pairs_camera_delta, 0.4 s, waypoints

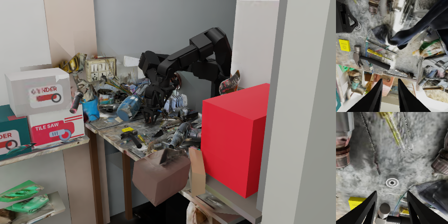R -102 56 1848, -8 97 24, 75 21 -62, 47. L -30 -50 1623, -11 90 42, 72 36 -59, 23. Camera 740, 0 -94 -34

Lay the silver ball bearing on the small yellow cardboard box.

R: position x=-3 y=-1 z=-1 rotation rx=+0.3 ry=+0.0 rz=+0.4 grip=-1 | L: position x=+18 y=-29 z=+6 rotation rx=+1.9 ry=-6.9 rz=-1.3 grip=-1
